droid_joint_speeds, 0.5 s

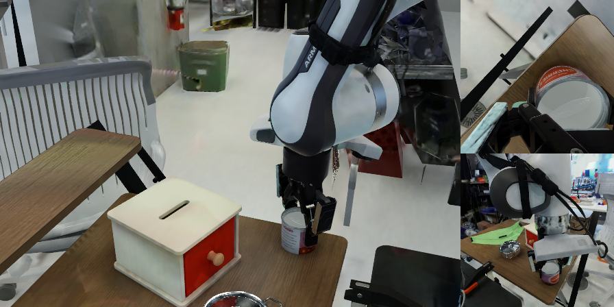R joints -27 37 -3 -123 5 160 -81, 474 -277 27, 0 0 -100, -72 69 0, 65. Camera 322 446 569, 32 -82 -47, -93 -36 0

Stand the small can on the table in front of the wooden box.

[-0.01, 0.01, 0.01, 0.01, 0.00, 0.00, 0.00, 0.00]
